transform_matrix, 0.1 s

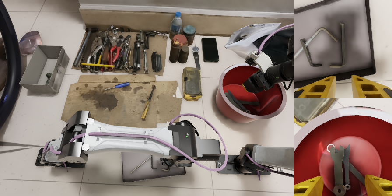R 280 -372 175, 32 27 -91, 65 -76 0, 49. L 4 -78 88, 0 0 -100, -5 -100 0, 18. Camera -83 -6 722, 46 4 -89, 4 -100 -2
right matrix: 0.689 0.650 0.321 0.280 0.589 -0.760 0.274 -0.372 0.422 0.000 -0.907 0.175; gripper: 0.049
left matrix: 0.999 -0.054 -0.004 0.004 -0.054 -0.999 0.000 -0.078 -0.004 0.000 -1.000 0.088; gripper: 0.018

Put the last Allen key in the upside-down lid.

done
